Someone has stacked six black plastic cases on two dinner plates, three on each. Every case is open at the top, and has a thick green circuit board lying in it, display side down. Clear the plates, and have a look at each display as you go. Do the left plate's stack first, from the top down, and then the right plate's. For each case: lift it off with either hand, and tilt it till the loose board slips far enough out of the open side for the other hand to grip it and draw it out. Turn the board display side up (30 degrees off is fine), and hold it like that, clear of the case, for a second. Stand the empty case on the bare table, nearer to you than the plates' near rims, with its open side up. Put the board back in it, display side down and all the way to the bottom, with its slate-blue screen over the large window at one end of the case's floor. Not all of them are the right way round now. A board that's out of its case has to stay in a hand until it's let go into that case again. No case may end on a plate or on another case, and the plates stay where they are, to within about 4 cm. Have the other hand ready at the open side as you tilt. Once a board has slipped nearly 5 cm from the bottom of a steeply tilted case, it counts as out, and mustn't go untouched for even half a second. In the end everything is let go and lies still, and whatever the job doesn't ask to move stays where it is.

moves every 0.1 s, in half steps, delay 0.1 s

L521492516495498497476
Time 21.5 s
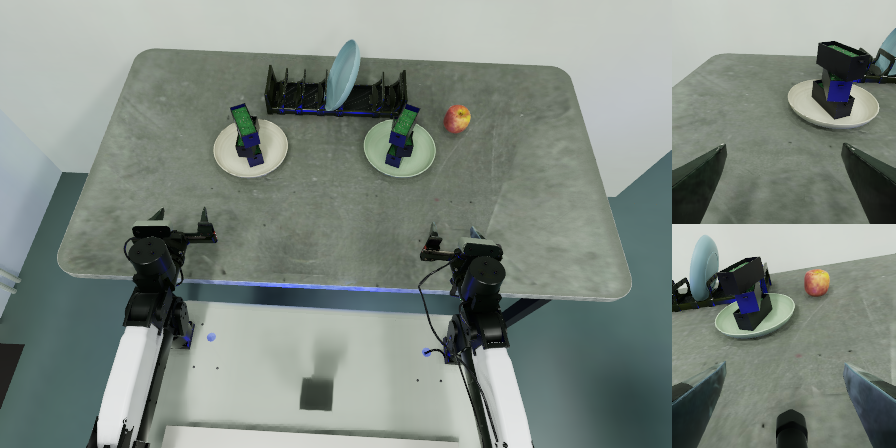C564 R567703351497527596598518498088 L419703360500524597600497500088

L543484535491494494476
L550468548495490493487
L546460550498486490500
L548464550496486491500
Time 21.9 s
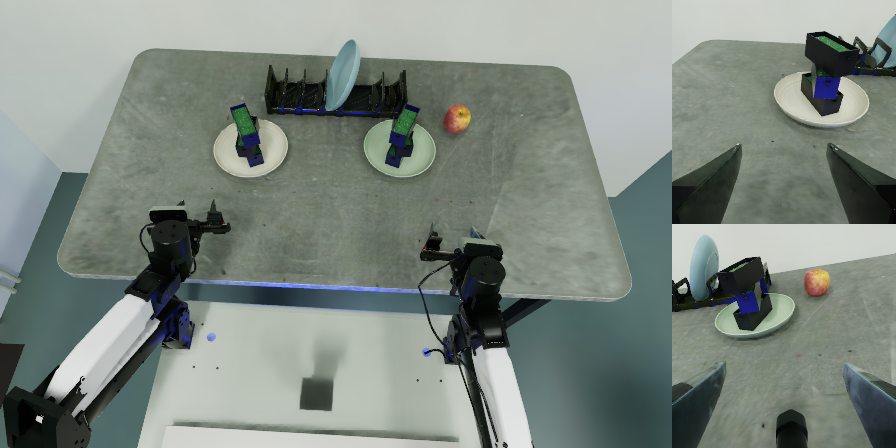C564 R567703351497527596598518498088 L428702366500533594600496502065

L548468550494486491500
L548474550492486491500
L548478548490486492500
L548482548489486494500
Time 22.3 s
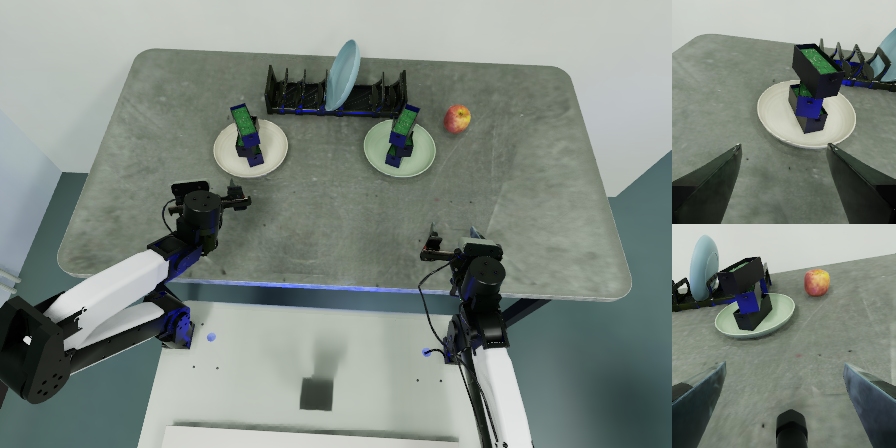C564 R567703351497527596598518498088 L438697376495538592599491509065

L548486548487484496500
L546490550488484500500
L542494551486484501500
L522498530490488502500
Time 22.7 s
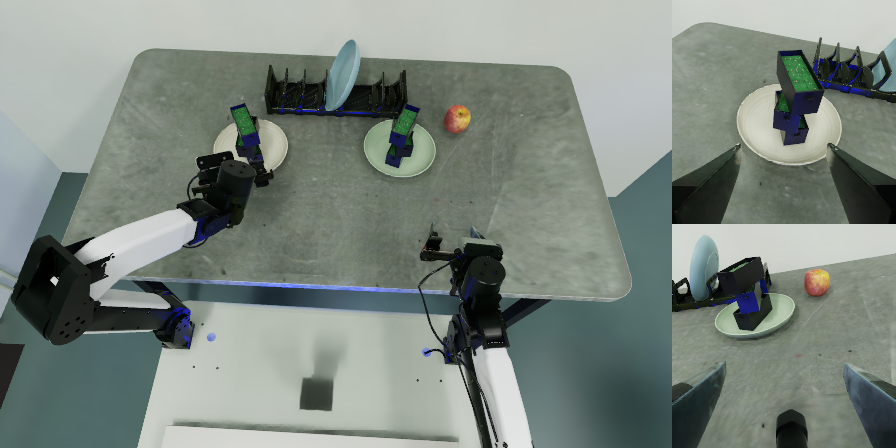C564 R567703351497527596598518498088 L448694386488546588598490518065

L517502527493488503500
L518502533493486505500
L521500537493488505500
L510502521495492505500
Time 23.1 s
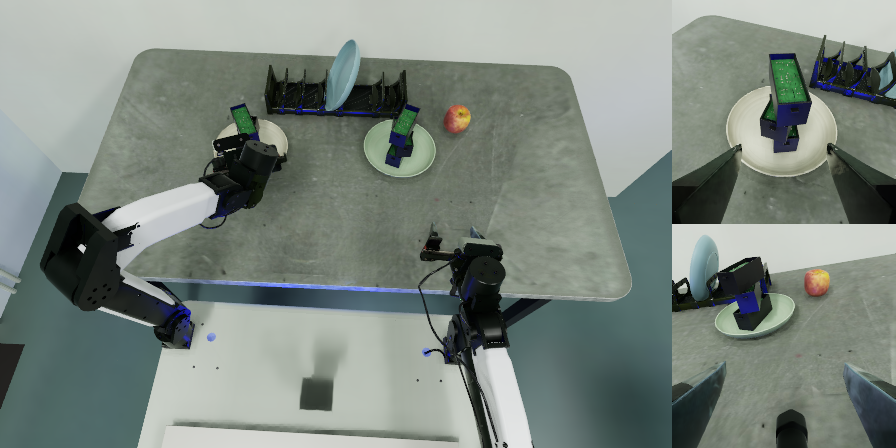C564 R567703351497527596598518498088 L453693392482550585596492525065

L503506518497492507500
L501508518498490509500
L500508520500490508500
L499508516499492506500
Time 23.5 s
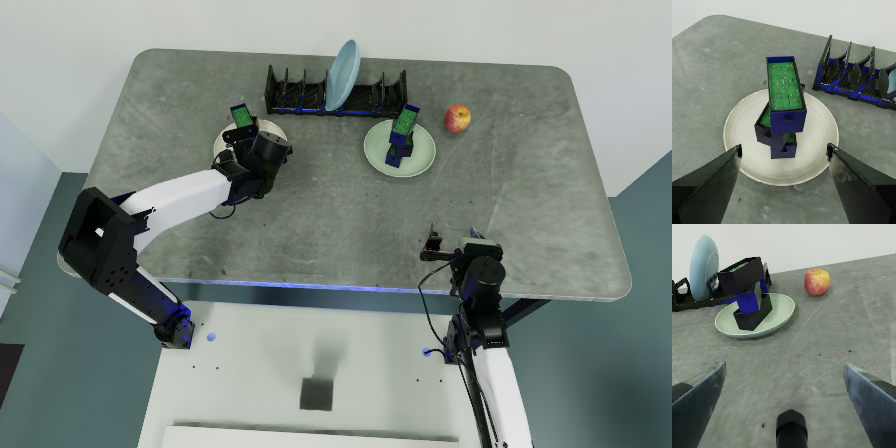C564 R567703351497527596598518498088 L454694396476551583595495530065

L499506516499494506500
L499506516499494506500
L497506515499492506500
L496506513499492506500
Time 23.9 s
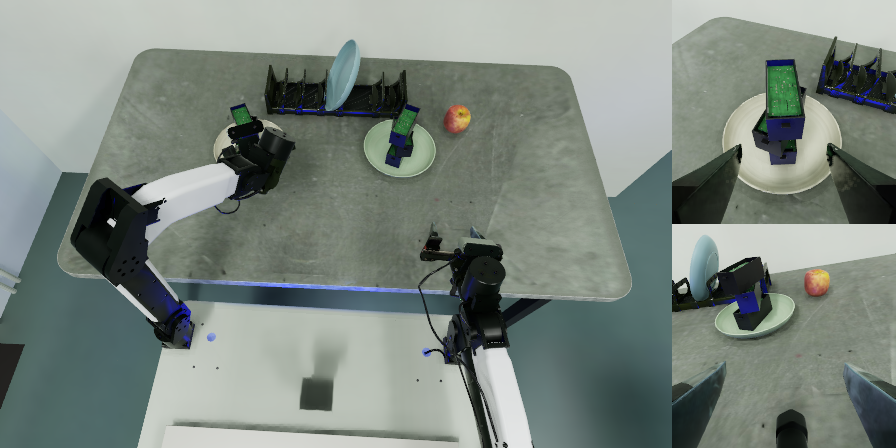C564 R567703351497527596598518498088 L454695399473550582594497533065

L498504509499494504500
L497504505
L496504501
L496504501
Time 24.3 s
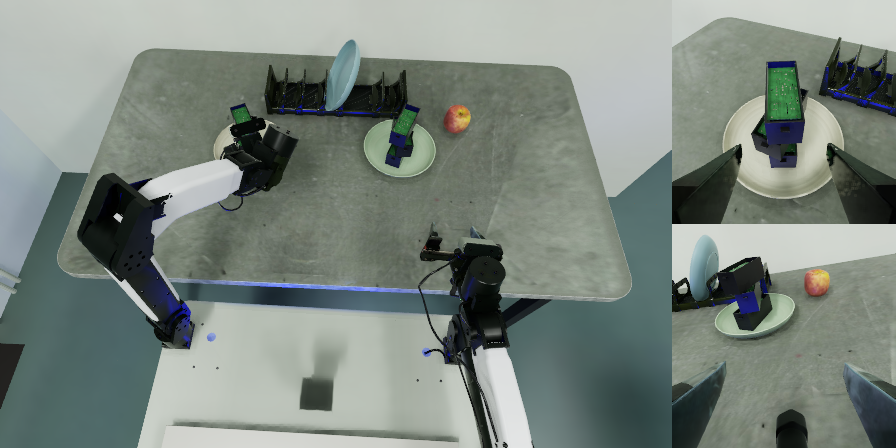C564 R567703351497527596598518498088 L454695401470550581594498535065

L498504500
L498504500
hold
hold
hold
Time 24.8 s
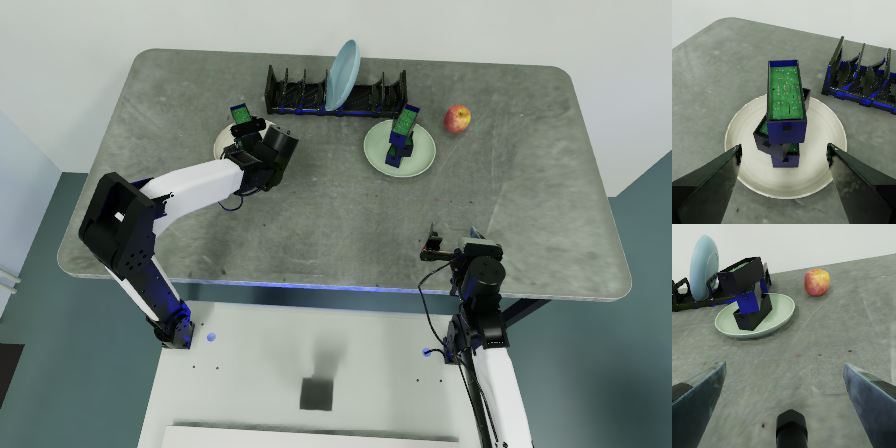C564 R567703351497527596598518498088 L454696401469550581593499536065

hold
L496510521
L489522541500496500500
L492518534
L495514529
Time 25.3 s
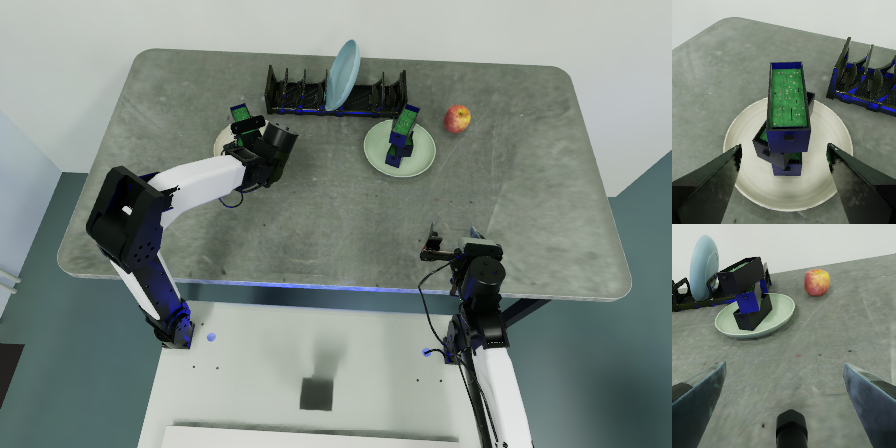C564 R567703351497527596598518498088 L452698405466550580592500539065

L496514531
L494518534
L500512520500502500500
L499508518
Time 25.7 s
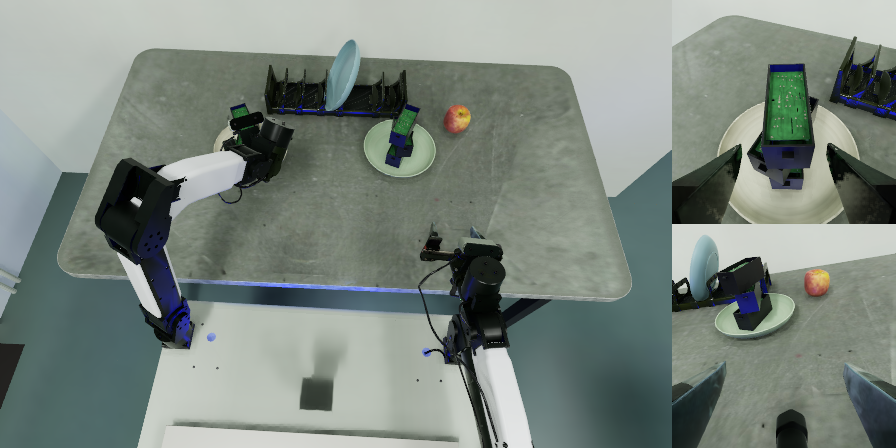C564 R567703351497527596598518498088 L450701410466550580592500539065

L497508519
L495510519
L499508516
L501508514
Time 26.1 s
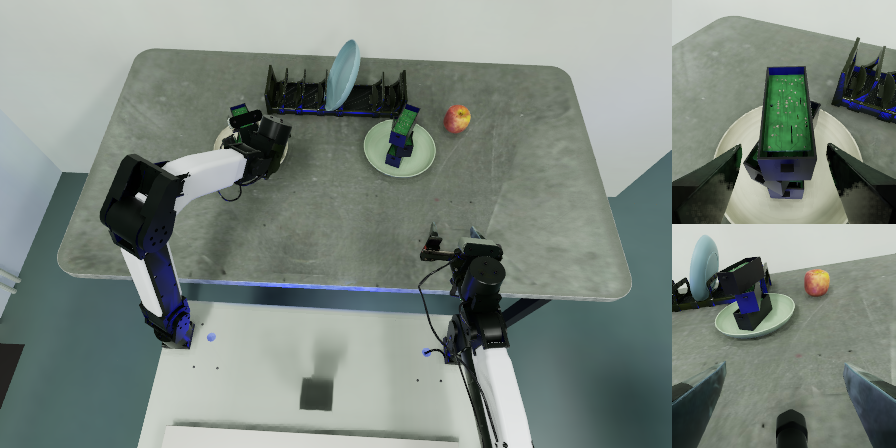C564 R567703351497527596598518498088 L449703413466550580592500540065

L501508514
L499508514
L500506512
L503504507
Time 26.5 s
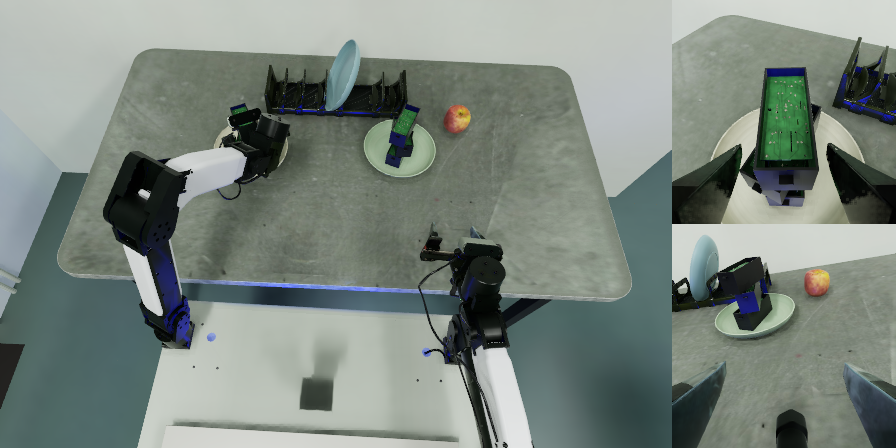C564 R567703351497527596598518498088 L449704415466550580592500540065

L505502503
L504500501
L504502501
L502502502
hold
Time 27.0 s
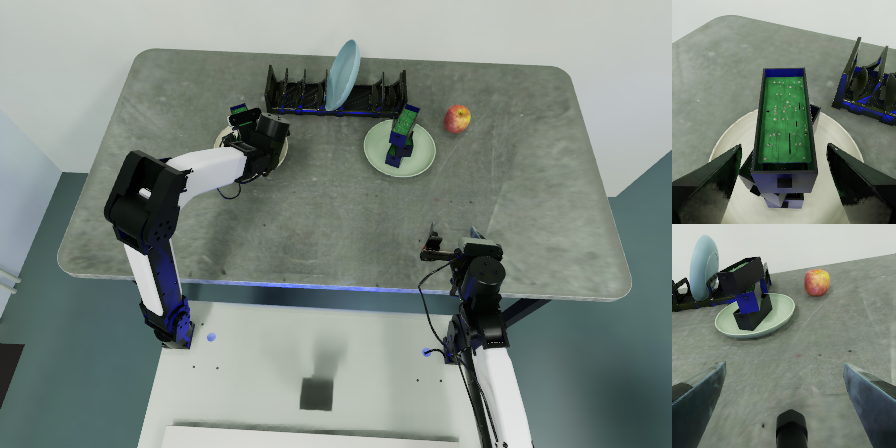C564 R567703351497527596598518498088 L449704415466550580592500539065

hold
hold
hold
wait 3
R500500500500500500471 L500500500500500500460
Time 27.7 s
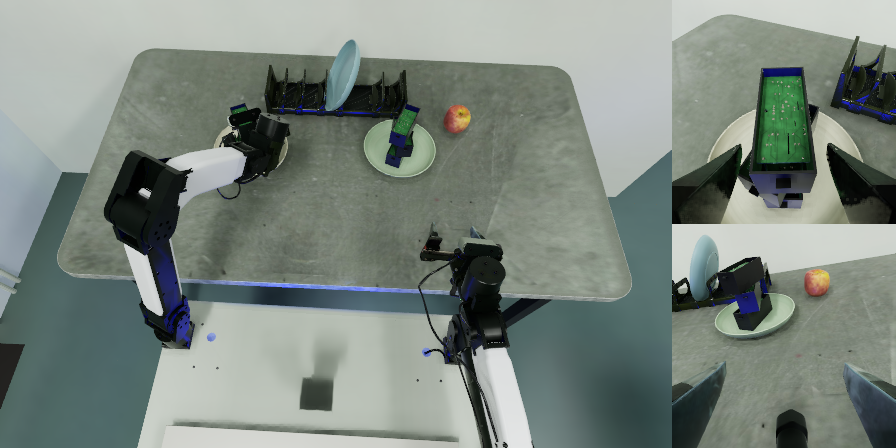C564 R567703351497527596598518498088 L449705415467550580592500538065

R500500500500500500471 L500500500500500500460
R500500500500500500483 L500498500500500500460
L500498500500500500461
L500500500500500500461
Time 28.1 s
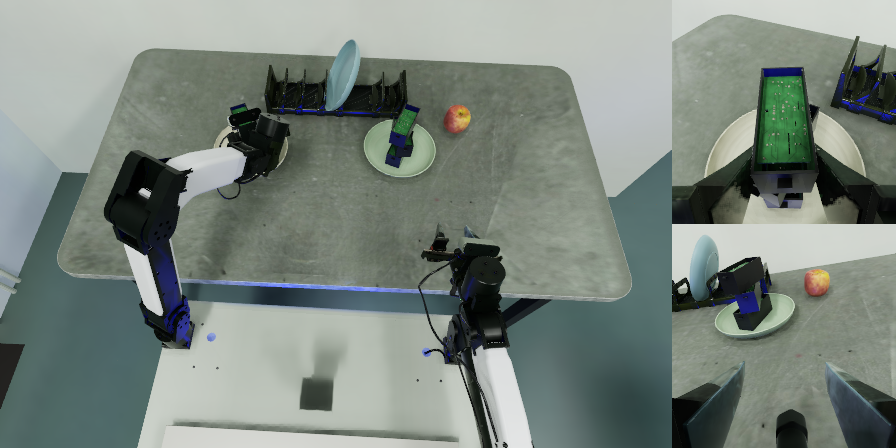C564 R567703351497527596598518498060 L449705415467550580592500538040

L500500500500500500461
hold
L500470500
L502442500
L504436499503514507490
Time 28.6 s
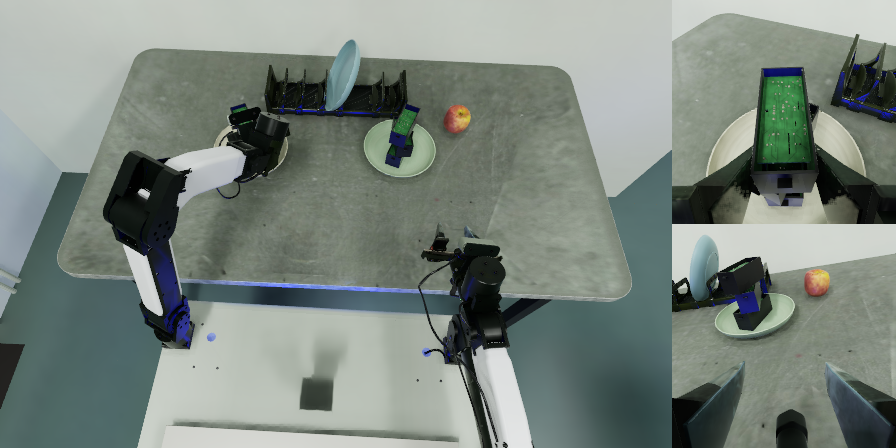C564 R567703351497527596598518498060 L449703415467551579593501538040

L506446499507528515490
R475488507503498506500 L513462493508536521490
R448476514504498511500 L519462492510538521490
R441462519507500515500 L526458489514538522490
